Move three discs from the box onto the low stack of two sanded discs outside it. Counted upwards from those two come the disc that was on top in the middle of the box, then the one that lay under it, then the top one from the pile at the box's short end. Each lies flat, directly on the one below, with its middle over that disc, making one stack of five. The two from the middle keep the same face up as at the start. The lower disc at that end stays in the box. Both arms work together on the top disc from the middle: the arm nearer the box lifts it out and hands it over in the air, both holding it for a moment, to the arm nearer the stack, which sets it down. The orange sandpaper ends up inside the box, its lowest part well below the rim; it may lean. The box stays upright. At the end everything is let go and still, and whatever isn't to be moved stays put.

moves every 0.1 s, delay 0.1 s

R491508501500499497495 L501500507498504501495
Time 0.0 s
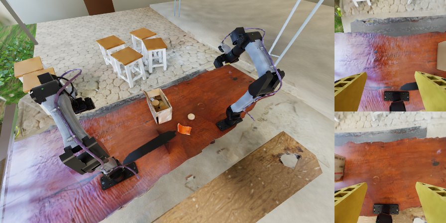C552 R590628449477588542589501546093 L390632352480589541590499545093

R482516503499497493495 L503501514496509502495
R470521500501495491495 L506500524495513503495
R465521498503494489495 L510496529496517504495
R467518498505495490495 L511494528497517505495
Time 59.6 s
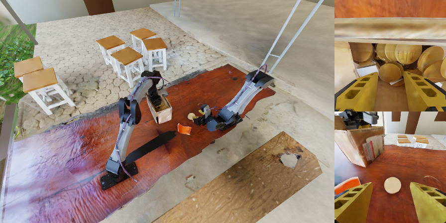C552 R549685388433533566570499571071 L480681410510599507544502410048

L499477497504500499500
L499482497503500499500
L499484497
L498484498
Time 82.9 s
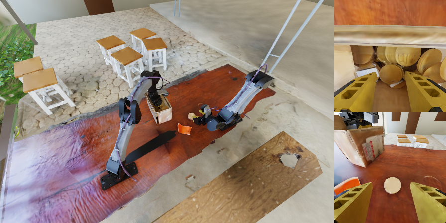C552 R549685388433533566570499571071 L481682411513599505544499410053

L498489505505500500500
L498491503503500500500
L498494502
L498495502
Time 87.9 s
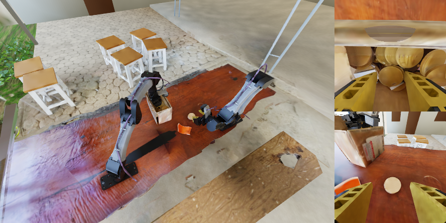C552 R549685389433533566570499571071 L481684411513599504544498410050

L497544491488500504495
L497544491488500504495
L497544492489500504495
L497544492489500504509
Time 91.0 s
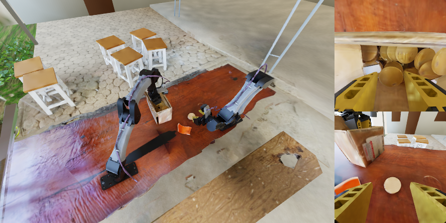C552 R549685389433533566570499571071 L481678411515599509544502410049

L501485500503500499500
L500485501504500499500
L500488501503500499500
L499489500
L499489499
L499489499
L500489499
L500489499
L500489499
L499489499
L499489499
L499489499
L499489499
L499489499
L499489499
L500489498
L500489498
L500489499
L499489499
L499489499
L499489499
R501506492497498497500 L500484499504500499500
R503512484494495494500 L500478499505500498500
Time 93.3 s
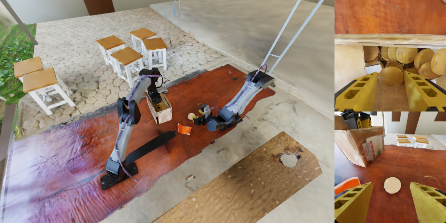C552 R549685389433533566570499571071 L481677412515598510544502410049

R509515475490494490500 L499463498508500497500
R515517469487493487500 L499449498512500496500
R518515473488495488500 L499447497512500496500
R527513482490500486500 L503445491511498496500
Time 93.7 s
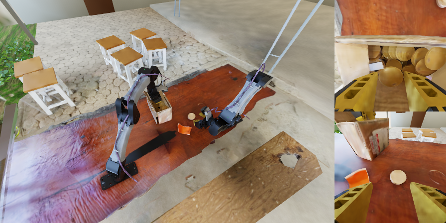C552 R550687381430542558565502576071 L481671411517598515544506411049

R534511488492503485500 L506448487509497496500
R536507490493504485500 L509451483508496497500
R535503496496505486500 L521463480504494497500
R534501503499507487500 L531475477501493497500
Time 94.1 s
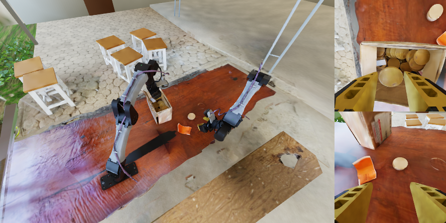C552 R557688374434554552564504577071 L483659410520595523546511412049

R531498506501507489500 L536486479499492498500
R523499506502506491500 L537503488498491498500
R516499507502504493500 L536517498498491498500
R511500507503503494500 L535531505497490498500
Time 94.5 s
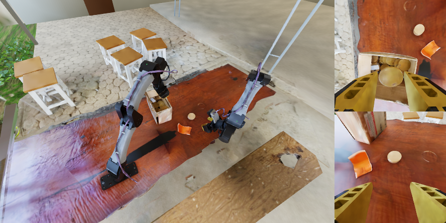C552 R563688374440560553567502574071 L496651404525593527550512414049

R508500505503502495500 L527530509499491499500
R506498504503501497500 L532527512502492497500
R504496504503500498500 L537522513504492495500
R503495504503500499500 L543516514507492493500
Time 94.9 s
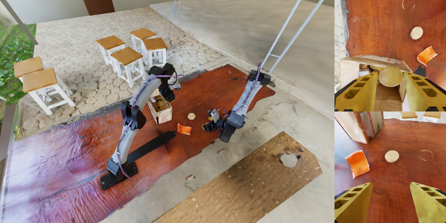C552 R564688374441560554569502573071 L505660403523594523555507417049

R503495504503499499500 L547518511507492492500
R503496504503499499500 L547526509505492492500
R503496504503499499500 L546526508504492492500
R503496504504499498500 L546519508506492491500
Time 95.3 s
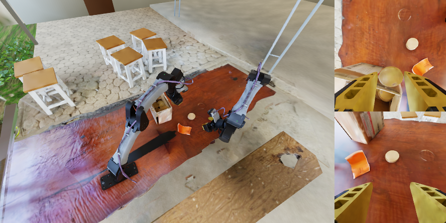C552 R564688374441560554569503572071 L517666402528592527559506419049

R503496504504499498500 L547519507506492490500
R503496504504499498500 L546526503505492491500
R503496504504499498500 L545528500504492491500
R503496504504500498500 L545526499504492491500
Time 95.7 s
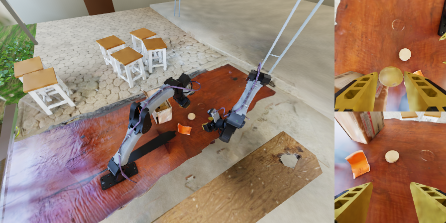C552 R564688374441560554569503572071 L530671400533589530562503422049

R503496504503500498500 L542522501504492490500
R503496503503500499500 L531516505504493492500
R502497503 L522522506502494495500
R502497502 L517526506501495498500
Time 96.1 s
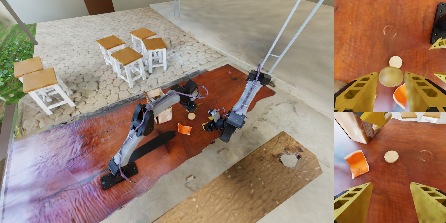C552 R565688375441560554569502572071 L540675397539586533565499424049

R502497502 L515529505501496499500
R502497502 L515530502
R502497502 L513525501
R502497502 L513520504
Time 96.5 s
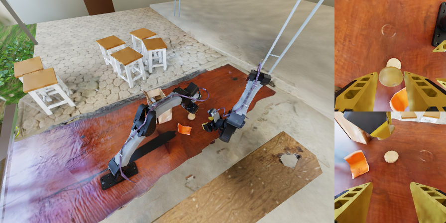C552 R565688375441560554569502572071 L543680397539586533567498426049

R502497502 L513517507
R502497502 L512516508
R501497501 L511512508
R500498500 L511505508503498498500
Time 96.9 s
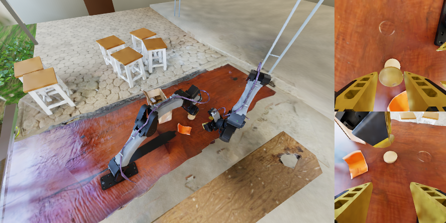C552 R565688376442560555569500572071 L544685396538587532567498426049

R499498499 L509497507504499498500
R499498499 L507494505504500498500
R499498499 L505495504503501498500
L505495504503501499500
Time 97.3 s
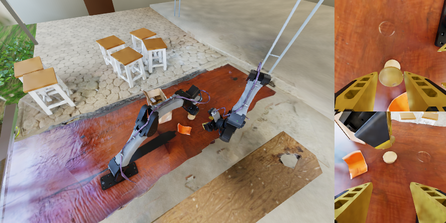C552 R565687376442560556569500572071 L545685397538587532567498426049

L505495504503500498500
L505495504503500498500
L505495504503500498500
L505496504503500498500
L505495504503500498500
L505496504503500498500
L505495504503500498500
L505496504503500498500
L505496504503500498500
L505496504503500498500
L505496504503500499500
L505496504503500499500
L505496504
L505496503503500499500
L505496504503500499500
L505496503
L505496503
L505496503
L505496503
L505496503
L504496504
L503497504
L502499503
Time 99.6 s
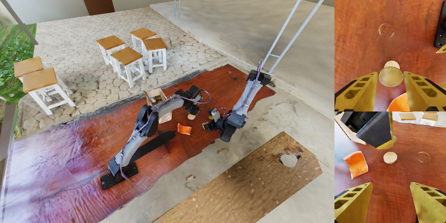C552 R565687375442559556569500573071 L546684397539586533567498426049

L502499503
L502499503
L506508502500501500500
L509515502
L509518501499501501500
L507525500498501503500
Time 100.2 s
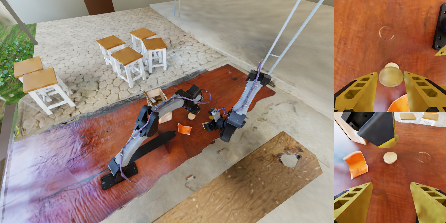C552 R565687375442559556569500573071 L547684398540585534567499426049

L506525500498501503500
L503521500498500503500
L501519500498500503500
L500518500498500503500
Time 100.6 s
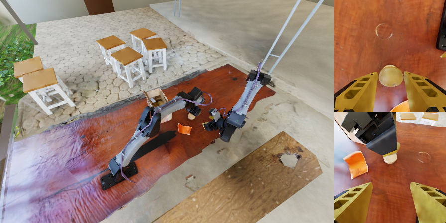C552 R565687375442559556569500573071 L549688398539586533566499425049

L499516499498500503500
L498518498497500503500
L498520498497500503500
L498519498497500503500
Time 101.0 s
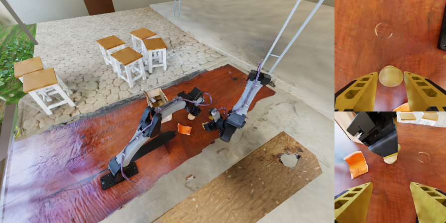C552 R565687375442559556569500573071 L550690398539586533566499425049

L498518498497500503500
L498516498498500503500
L497513499498500503500
L496511500498499502500
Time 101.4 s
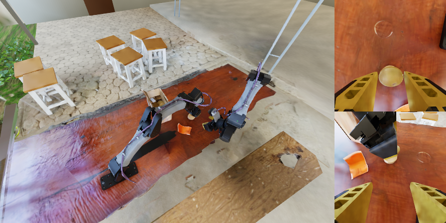C552 R565687375442559556569500573071 L549691398538587532566499425049

L496511500498499502500
L496511500498500502500
L496511500498500502500
L496511499498500502500
L496511499498499502500
L496511499498499502500
L496511499498500502500
L496511500498500502500
L496511500498500502500
L496511499498499502500
L496511499498499502500
L496511499498500502500
L496511500498500502500
L496511499498500502500
L496511499498499502500
L496511499498499502500
L496511499498500502500
L496511500498500502500
L496511499498500502500
L496511499498500502500
L496511499498500502500
L496511499498499502500
L496511499498499502500
L496511499498500502500
L496511499498500502500
L494514499497499503500
L492517498497499504500
L490520498496499504500
L489523497496499505500
L489523497496499505500
L491520497496499504500
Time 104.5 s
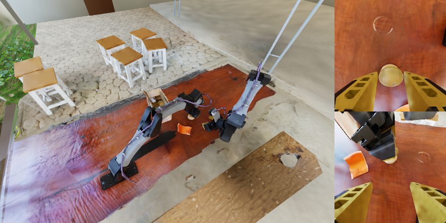C552 R565687375442559556569500573071 L548693397537588531566499425049

L491517498497499504500
L492517498497499504500
L493516497497499504500
L493515498497499503500
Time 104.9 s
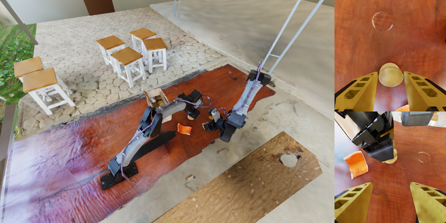C552 R565687375442559556569500573071 L548694397536588530566499425049

L494513499498499503500
L495510499
L496510499
L495510500
L495510500
L495510500
L495510500
L496510500
L495510500
L495509499
L495507498
